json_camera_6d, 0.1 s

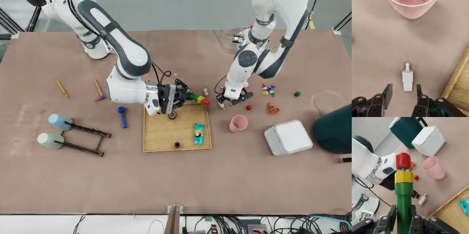R 65 -96 749, 86 -1 51, -19 92 35, 24. L 276 -96 946, 2 35 94, -89 44 -14, 39. Camera 933, -2 -34 -94
{"right": {"position": [0.065, -0.096, 0.749], "rotation": [0.473, 0.401, -0.785, -0.194, 0.916, 0.351], "gripper": 0.024}, "left": {"position": [0.276, -0.096, 0.946], "rotation": [0.462, 0.828, -0.318, -0.887, 0.440, -0.144], "gripper": 0.039}}

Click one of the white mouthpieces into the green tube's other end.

{"right": {"position": [0.068, -0.092, 0.745], "rotation": [0.459, 0.405, -0.791, -0.188, 0.914, 0.359], "gripper": 0.000}, "left": {"position": [0.275, -0.094, 0.944], "rotation": [0.463, 0.827, -0.318, -0.886, 0.441, -0.144], "gripper": 0.038}}
